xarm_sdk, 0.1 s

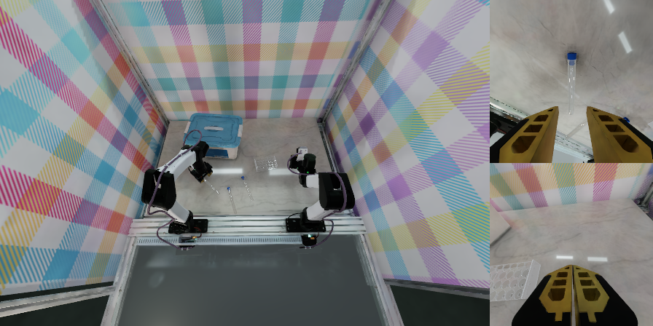R 383 -287 85, 88 16 -45, 11 -99 -13, 0. L 252 230 83, -5 -5 -100, 73 -69 -1, 36. Camera -173 -3 963, 51 1 -86, -1 -100 -2
right.set_servo_cartesian([383.2, -287.4, 84.8, -163.9, -62.3, -7.8])
right.set_gripper_position(0)
left.set_servo_cartesian([251.9, 229.7, 83.5, -179.7, 3.9, 46.7])
left.set_gripper_position(327)

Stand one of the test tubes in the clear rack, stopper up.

right.set_servo_cartesian([383.3, -287.4, 84.9, -163.9, -62.3, -7.8])
left.set_servo_cartesian([254.0, 223.4, 73.2, -181.5, 7.3, 45.7])
left.set_gripper_position(329)
